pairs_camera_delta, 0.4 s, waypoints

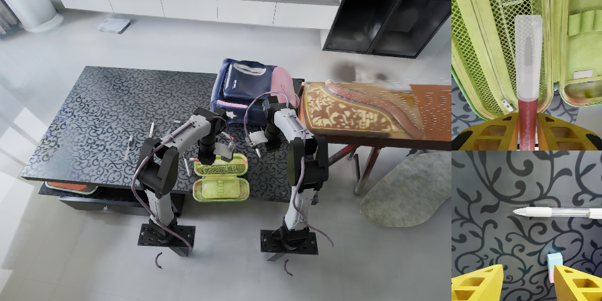R 178 -23 1010, -3 45 89, -31 -85 42, 39. L -71 40 953, -5 59 81, -11 80 -59, 12. Camera 936, -1 -52 -86

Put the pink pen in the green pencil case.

R: position x=+36 y=-38 z=+42 rotation rx=-3.9 ry=-1.8 rz=-6.8 grip=-1 | L: position x=+37 y=+36 z=-24 rotation rx=+3.7 ry=-1.5 rz=-5.6 grip=-12
